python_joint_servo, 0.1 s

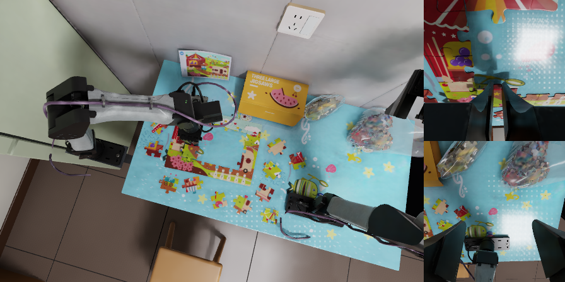R joints -11 86 110 -88 -5 -10, 272 -446 301, 45 -1 -89, -1 -100 0, 86. L joints -65 111 76 -51 0 -68, 120 69 29, 3 -6 -100, 5 -100 6, 10. Camera -10 -35 832, 18 5 -98, 26 -97 0
right.servo_j([-0.200, 1.496, 1.919, -1.537, -0.083, -0.173])
right.gripper.move(0.086)
left.servo_j([-1.126, 1.931, 1.318, -0.895, 0.001, -1.184])
left.gripper.move(0.010)

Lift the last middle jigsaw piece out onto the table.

right.gripper.move(0.087)
left.servo_j([-1.127, 1.894, 1.318, -0.899, -0.003, -1.185])
left.gripper.move(0.005)
